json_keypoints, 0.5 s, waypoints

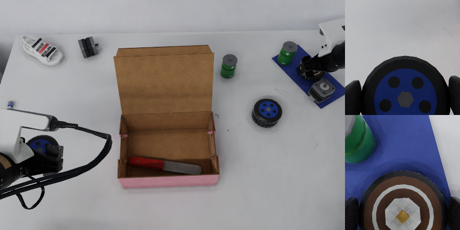R 536 -364 29, 43 13 -89, 28 -96 0, 70. L 234 269 166, 60 -5 -80, -14 -99 -4, 70. Camera 5 1 706, 49 2 -87, 1 -100 -2
{"right": {"points": [483.9, -379.6, 136.5, 523.4, -321.1, 29.6, 548.4, -407.2, 29.3]}, "left": {"points": [161.4, 274.3, 262.0, 227.4, 224.1, 164.3, 239.8, 313.0, 168.3]}}

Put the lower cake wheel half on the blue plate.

{"right": {"points": [487.8, -379.0, 144.3, 539.2, -340.4, 40.1, 551.8, -387.0, 40.3]}, "left": {"points": [161.3, 274.6, 262.2, 230.2, 244.5, 165.4, 236.8, 292.8, 167.5]}}
